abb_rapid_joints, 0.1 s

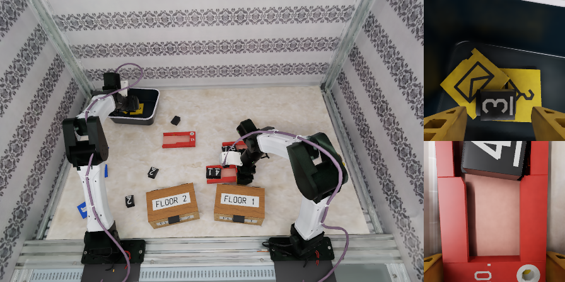R joints 25 104 60 -39 -19 -67, 279 -119 16, -2 34 -94, 100 6 0, 70. L joints 4 136 111 -28 1 -1, 598 347 59, 60 4 -80, 8 -100 1, 48. Camera -167 -41 893, 56 2 -83, -1 -100 -3
T_ROB_R: MoveAbsJ [24.8,103.9,59.9,-38.8,-19.1,-66.9], vmax, fine, tool0;
T_ROB_R: g_MoveTo 70.0;
T_ROB_L: MoveAbsJ [3.6,135.5,111.0,-28.4,1.1,-0.7], vmax, fine, tool0;
T_ROB_L: g_MoveTo 48.1;

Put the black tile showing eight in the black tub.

T_ROB_R: g_MoveTo 61.1;
T_ROB_L: MoveAbsJ [3.5,133.8,119.7,-42.9,2.2,1.6], vmax, fine, tool0;
T_ROB_L: g_MoveTo 48.6;
